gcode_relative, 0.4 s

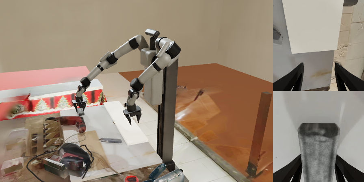R 569 -204 19, 0 -1 -100, 100 7 0, 47. L 302 337 134, -18 0 -98, -98 0 18, 47. Base. Camera 761 1613 836, -33 -88 -34, -94 35 0

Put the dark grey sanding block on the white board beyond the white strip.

T1 G91 G1 X2.8 Y1.0 Z-0.3 A0.2 B-0.3 C0.1 S40.2
T2 G91 G1 X0.0 Y0.0 Z0.0 A0.0 B0.0 C0.0 S47.2
